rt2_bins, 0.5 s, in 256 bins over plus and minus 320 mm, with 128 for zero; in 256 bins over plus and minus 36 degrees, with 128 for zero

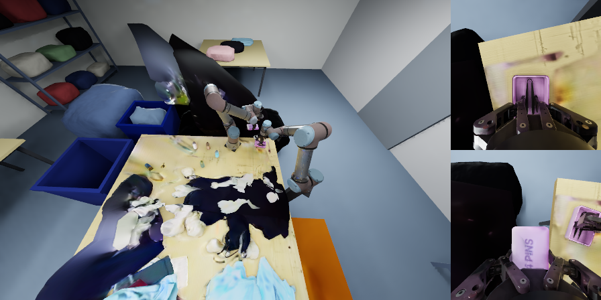R -293 -318 92, 0 0 -100, 77 64 0, 80. L -190 -146 16, 0 0 -100, 93 36 0, 25. Camera 751 66 1152, -46 -34 -82, -59 80 0

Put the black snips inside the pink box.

0 128 128 128 128 128 128 67 128 128 137 128 128 127 149
